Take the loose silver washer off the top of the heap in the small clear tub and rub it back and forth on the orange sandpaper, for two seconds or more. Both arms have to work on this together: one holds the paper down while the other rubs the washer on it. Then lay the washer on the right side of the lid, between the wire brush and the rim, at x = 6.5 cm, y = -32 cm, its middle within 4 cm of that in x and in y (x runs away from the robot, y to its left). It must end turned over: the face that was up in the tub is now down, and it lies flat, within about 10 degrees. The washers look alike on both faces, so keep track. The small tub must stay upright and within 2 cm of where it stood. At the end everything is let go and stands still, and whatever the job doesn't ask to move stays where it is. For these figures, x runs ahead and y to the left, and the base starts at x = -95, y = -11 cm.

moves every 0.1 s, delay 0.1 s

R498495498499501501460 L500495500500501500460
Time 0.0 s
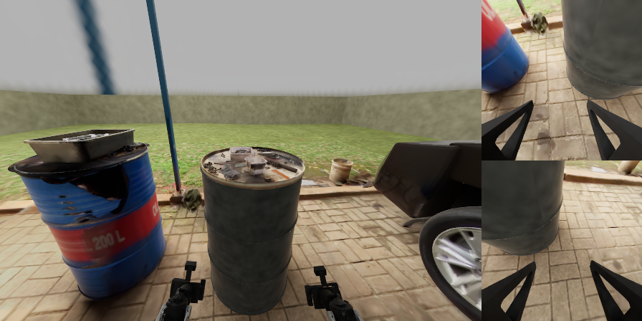C520 R587691363506564577599489501089e579657213 L446687366492562578599512501089e454657215 E500520

R498489496499501500460 L501490500499502500460
R494478493497503501467 L500480499498505500461
R492470491496504502488 L498470499498507500482
R489465490495504504500 L496463500499508500500
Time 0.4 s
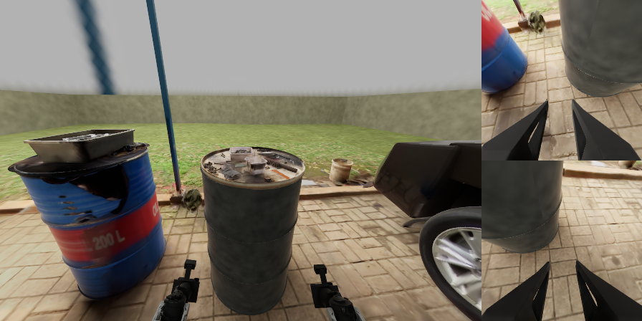C520 R585685360507569572600491498041e578657213 L446682364497564576599511494035e449656215 E500520

R488464489495504504500 L496462501499508500500
R490463490495505503500 L497462501498508500500
R491460488493503502500e619470518 L496459500498508501500
R500455485490506500500e620467527 L496457501498508501500
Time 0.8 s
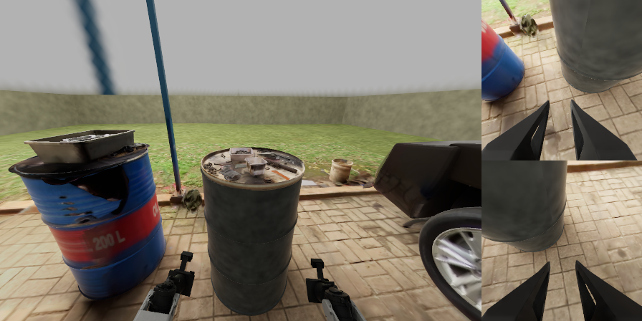C520 R579679360505572569600499494041e584658216 L444672365505567574598510484035e437656218 E500520

R495448481488506501500e608466533 L497456501498508500500
R487441478488505502500e585460531 L496457500497509501500e407445516
R486439475487504502500e559457521 L493454499496510502500e414434515
R485438477492501502500e542454514 L491448497496512502500e420425515
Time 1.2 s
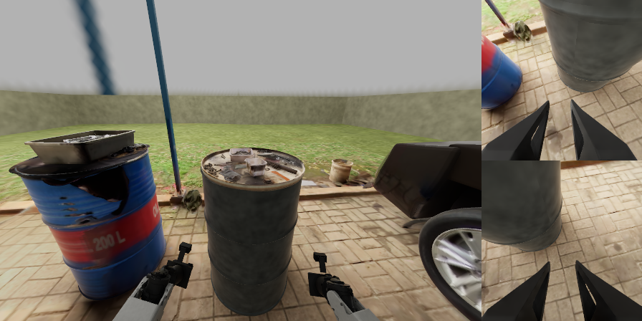C520 R578668358507576565599501488041e601653221 L445662366513567573596509475035e420647222 E500520

R489453484493501500500e524457508 L490459499497509502500e438430511
R493458492498499499500 L491458499497509502500e445430511
R497474497498500498500 L493472499498506502500e462440506
R493470497 L493468499498506501500e468442507
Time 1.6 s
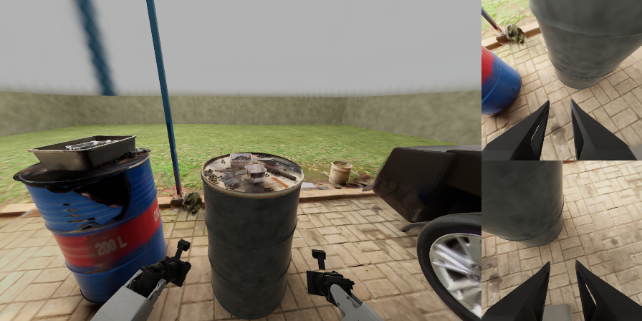C520 R574662353507579561599501487041e605650222 L444658366520569569593510463035e401637227 E500520

R492463497501499500500 L493463498497507501500
R495470497499500499500 L497469500498505501500
R493467497 L496466502499505501500
R491463497501499500500 L499461500498507500500e476442509
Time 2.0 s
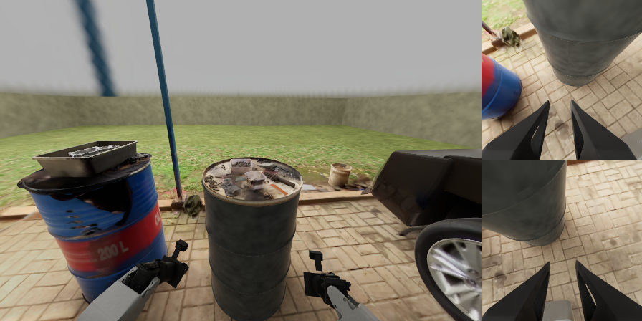C521 R566668352506579560599501489041e601655223 L436663364524571566590509458035e388633226 E500520

R494470497499500499500 L500472498498505500500e479445507
R494468497 L491465502499504501500
R491462497501499499500 L490459502499505501500
R493470497499499499500 L499470499498505500500
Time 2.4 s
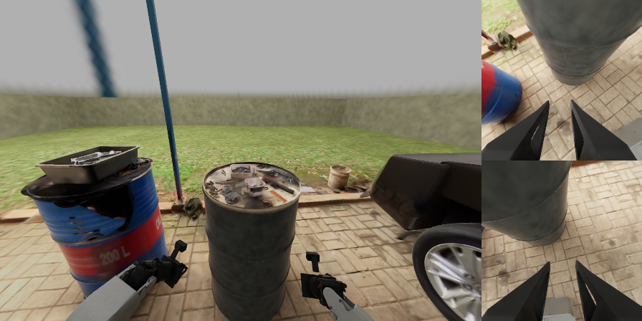C520 R570668354506579561599501489041e605655224 L442665366530574561586507450035e387627231 E500520

R494467497 L498468500499505501500e484446508
R493461498 L498462499498507500500e480440511
R490456497502498500500 L494454499497508500500
R492468497499500499500 L489461506500503502500
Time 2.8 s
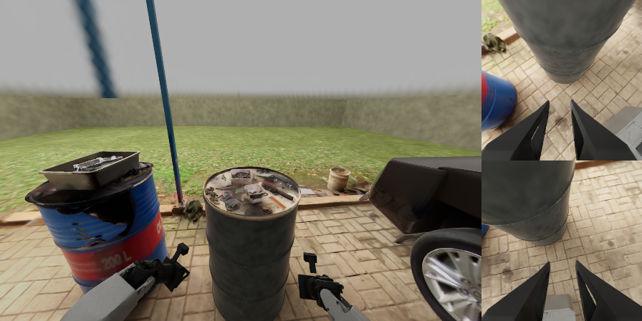C520 R563667350504579561600502492041e601654221 L440663360537575555581504441035e380619230 E500520

R493467497 L494465504500504501500
R492463498501499500500 L501465498498507499500e489448508
R494470497498500499500 L501474496497505500500e492452506
R494467497498500498500 L492464503499504501500
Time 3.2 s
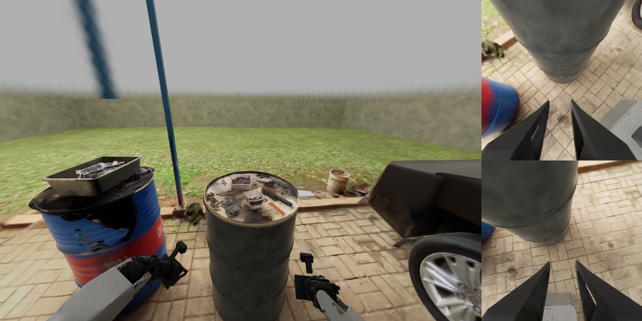C520 R560665348504579562600502492041e598653219 L440663359541577549575502434035e375612233 E500520

R493461498501499499500 L491456506500505501500
R494469498499500499500 L498469500499504500500
R493466498 L496468501499504501500
R491461498501499500500 L498463499498507500500
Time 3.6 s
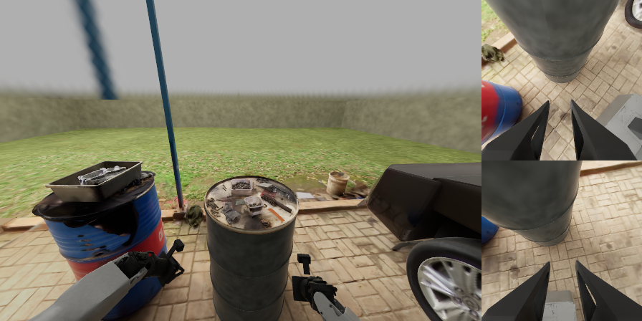C520 R557664355503579561600501493041e597652226 L436661367542577548572503431035e373607241 E500520

R493469497499499499500 L499470499498505500500e496457507
R494467497 L494464504500504501500e495455507
R493461498502499499500 L493461504498506502500
R494469498499500499500 L497469503498504501500
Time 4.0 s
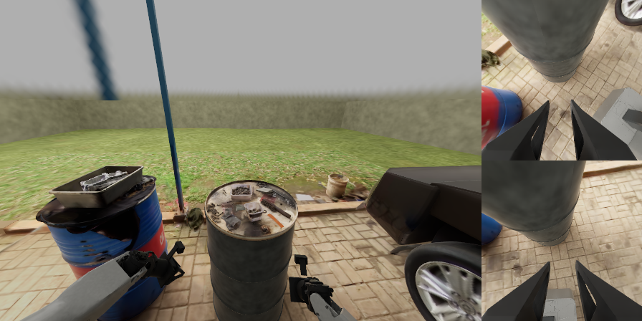C520 R554667354502579562600501495041e597655226 L436665364546579540566500424035e373607242 E500520

R492468497 L496465509499503502500
R492461498501499500500 L496465511497506505500
R494469498499500498500 L500475508497505503500
R494466498 L499466518499504504500
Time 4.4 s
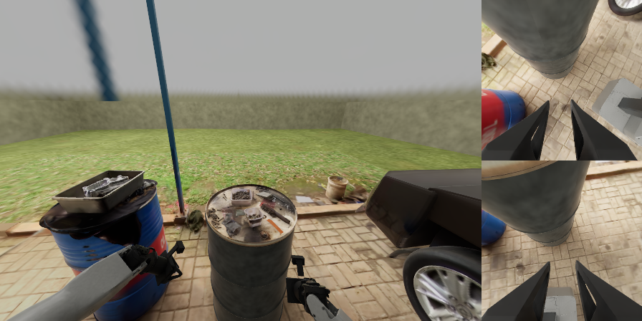C520 R552667349501579562600501496041e596655221 L435666363545583535560501420035e375605243 E500520

R492461498501499500500 L498464517497506506500
R493470497499499499500 L500471513497504505500
R494466498 L500464519499504504500
R493461498501499500500 L498464518497507507500
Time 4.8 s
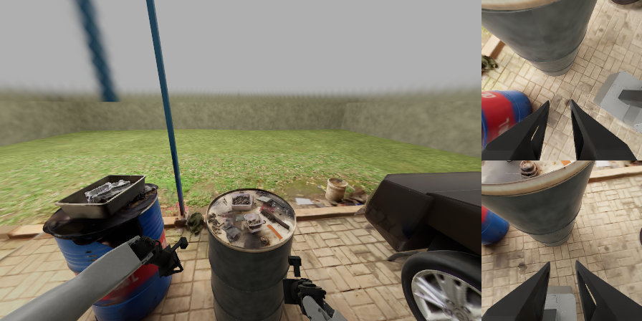C520 R551668349501579562600501497041e596655222 L435668368540587529555502416035e379605250 E500520

R494469498499500499500 L499474512497505505500
R493467498 L500464519499504504500
R492461498501499500500 L499463518497506506500
R493469497499499499500 L499473513497504505500
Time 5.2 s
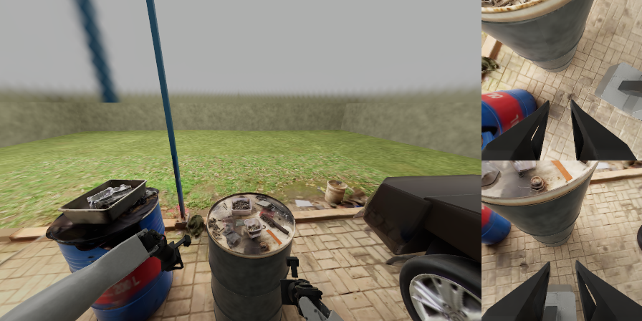C520 R544668349501579562600501497041e589655222 L429671373534592519546501411035e378604260 E500520

R494466498 L501465519499504504500
R492461498501499500500 L499465517496507506500
R494469498499500499500 L500474512497505505500
R493467498 L502465519499504504500
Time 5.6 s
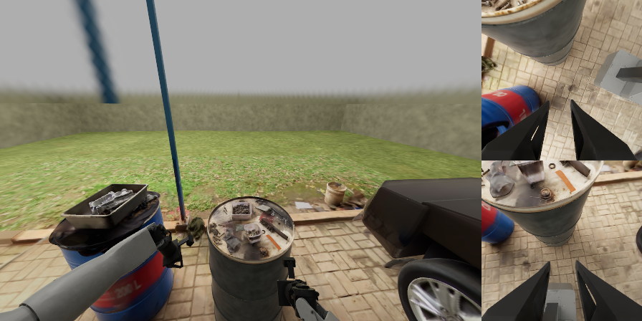C521 R544668345500579562600501498041e590656219 L431674377529595513539501408035e385604267 E500520

R492461498499500499500 L501468515497505505500
R490457497502498500500 L499470514497505506500
R495468497499500499500 L502474513500503503500
R498478498 L503482506
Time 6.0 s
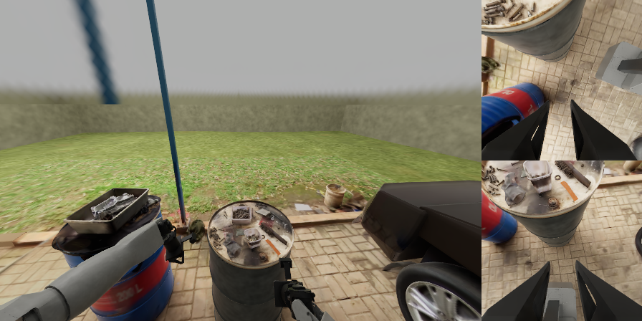C520 R542669347499578562600501500041e590658222 L431676383523597510535501406035e391605274 E500520

R499484498 L502490501
R499485498 L501495498
R500488499 L501497498
R500492498 L501499498
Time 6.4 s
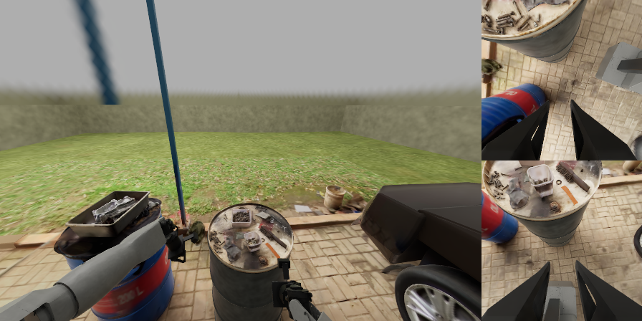C521 R541676346499579562600501500041e589663221 L431685383523597510534501406035e393611275 E500520

R501492498 L501498498
R501495498 L502497498
R501496498 L502498499
R501497498
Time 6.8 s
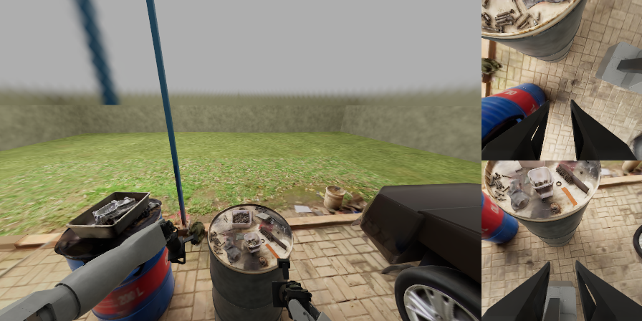C521 R540677346499579561600501499041e588664221 L430687383523597509534501406035e393612275 E500520

R501497498 L501498499
R501497499 L501497499
R500497499 L500496500
R500496499 L499496500
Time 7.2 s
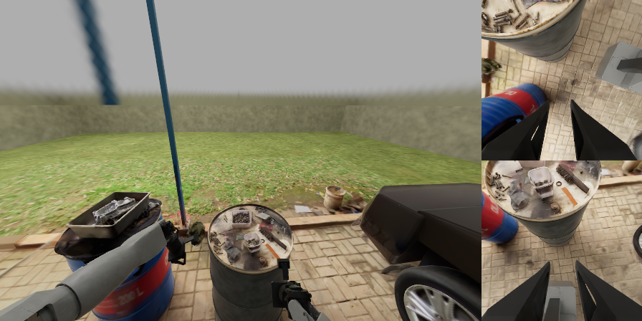C521 R540678346500579561600501499041e588664220 L431687382523597509534501406035e393612275 E500526

R500496499 L500496500
R500496500 L500495500
R500496500 L500496500
R500496500 L499496500
R500496500 L499496500 E500657
R500495500 L500496500 E500657
R500495500 L500496500 E500614
R500496500 L500495500 E500540
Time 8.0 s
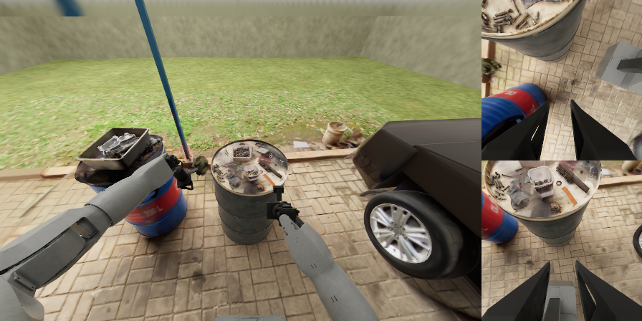C543 R542666346500579561600501498041e589653220 L433676384523597509533501406035e395601276 E500545

R500496500 L500496500
R500496500 L500496500
R500496500 L500496500
R500496500 L500496500 B502496499
R500496500 L500495500 B504491499
R501495500 L500495500 B507487500
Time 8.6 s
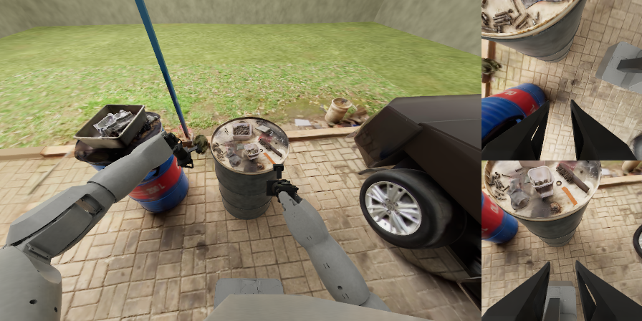C551 R537665345500579561600501498041e584652219 L429675383523597509533501406035e390600276 E500551

R501496500 L500496500 B508484500
R500496500 L500496500 B509482500
R500496500 L500496500 B509482500
R500496500 L500496500 B510482500
